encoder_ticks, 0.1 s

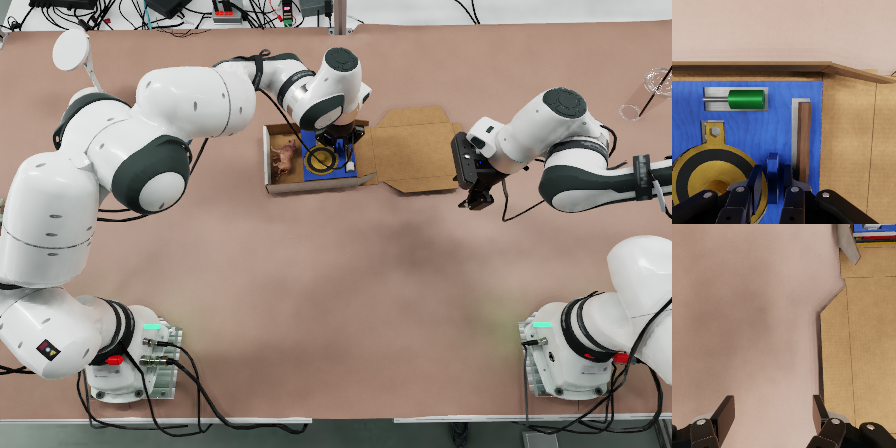R joints -78 46 99 -157 -55 139 -26, 320 -284 138, -2 25 -97, 100 7 0, 70. L joints -41 47 -7 -84 10 131 -58, 502 14 51, 0 1 -100, 9 -100 -1, 23. Camera -91 14 1037, 34 1 -94, 0 -100 -1
1157,2573,3173,265,1426,3634,1748,70,1577,2580,1964,1095,2167,3538,1391,23

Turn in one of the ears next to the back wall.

1157,2573,3173,265,1426,3634,1748,70,1580,2537,1957,1084,2162,3501,1399,22
